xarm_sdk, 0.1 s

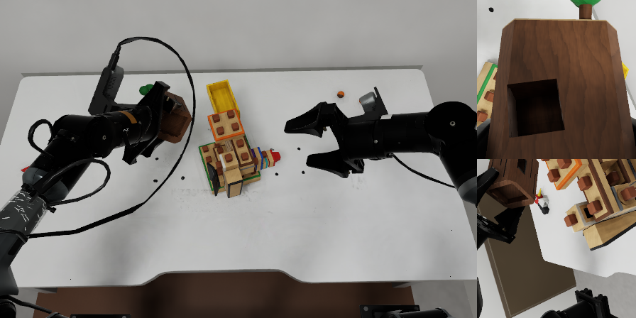R 288 -107 313, 24 82 -52, -20 -48 -85, 94. L 384 146 247, 57 -35 -75, 57 -49 66, 72. Camera -1 4 850, 44 0 -90, -2 -100 -1
right.set_servo_cartesian([287.7, -106.6, 313.2, -121.1, 3.1, -17.9])
right.set_gripper_position(799)
left.set_servo_cartesian([384.2, 146.1, 247.1, 138.3, -4.3, 53.1])
left.set_gripper_position(615)

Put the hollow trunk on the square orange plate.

right.set_servo_cartesian([276.4, -94.6, 356.5, -111.1, 11.8, -18.1])
right.set_gripper_position(850)
left.set_servo_cartesian([352.2, 112.0, 294.5, 126.5, 3.0, 50.8])
left.set_gripper_position(262)
